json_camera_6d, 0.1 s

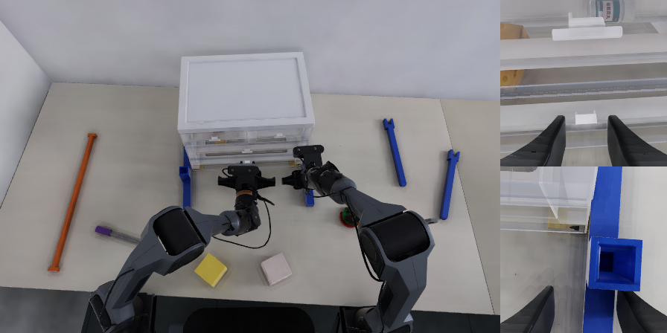R 167 36 974, -3 4 100, 99 -9 4, 45. L -8 -2 974, 1 -63 78, 100 2 -1, 29. Camera 937, 0 -41 -91
{"right": {"position": [0.167, 0.036, 0.974], "rotation": [-0.095, -0.995, 0.036, 0.995, -0.093, 0.038], "gripper": 0.045}, "left": {"position": [-0.008, -0.002, 0.974], "rotation": [0.008, -0.776, -0.631, 1.000, 0.015, -0.007], "gripper": 0.029}}

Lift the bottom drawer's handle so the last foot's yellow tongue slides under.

{"right": {"position": [0.181, 0.044, 0.932], "rotation": [-0.032, -0.996, 0.079, 0.999, -0.030, 0.017], "gripper": 0.044}, "left": {"position": [-0.010, 0.002, 0.985], "rotation": [-0.001, -0.812, -0.583, 1.000, 0.005, -0.008], "gripper": 0.000}}
